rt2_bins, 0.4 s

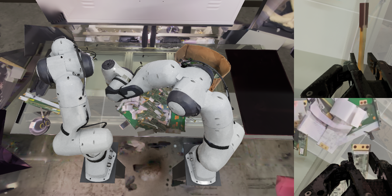R 365 223 89, 1 0 -100, -57 82 -1, 34. L 597 559 13, 0 0 -100, -26 97 0, 27. Camera -179 24 1129, 46 1 -89, 2 -100 0

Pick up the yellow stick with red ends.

0 195 134 102 129 129 119 255 128 128 128 128 128 128 255
